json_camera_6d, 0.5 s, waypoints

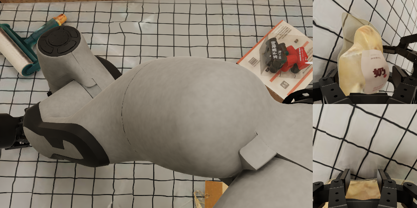R -181 37 813, -8 42 90, 36 86 -37, 40. L -251 55 782, 63 -2 77, 63 -58 -53, 70. Camera 786, 0 -39 -92
{"right": {"position": [-0.181, 0.037, 0.813], "rotation": [0.930, -0.294, 0.221, 0.359, 0.856, -0.371], "gripper": 0.040}, "left": {"position": [-0.251, 0.055, 0.782], "rotation": [-0.453, -0.817, 0.355, 0.626, -0.576, -0.526], "gripper": 0.070}}

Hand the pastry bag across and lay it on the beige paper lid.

{"right": {"position": [-0.183, 0.038, 0.813], "rotation": [0.931, -0.300, 0.210, 0.360, 0.855, -0.373], "gripper": 0.040}, "left": {"position": [-0.256, 0.055, 0.774], "rotation": [-0.455, -0.818, 0.352, 0.391, -0.539, -0.746], "gripper": 0.050}}
